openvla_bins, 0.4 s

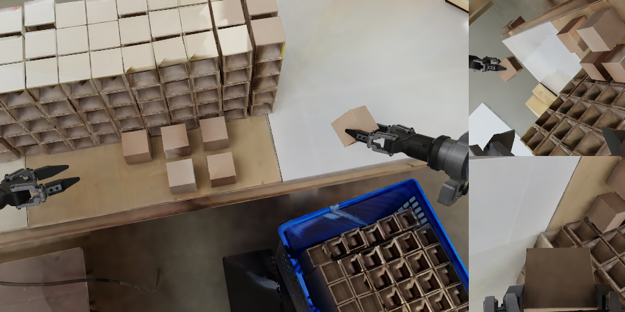R 262 -59 1074, -72 -29 63, -70 24 -68, 60. L -304 32 932, 85 -29 44, -51 -23 83, 85. Camera 1136, 0 -37 -93

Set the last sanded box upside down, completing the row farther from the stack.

92 132 121 136 127 106 126 113 133 123 128 128 128 243
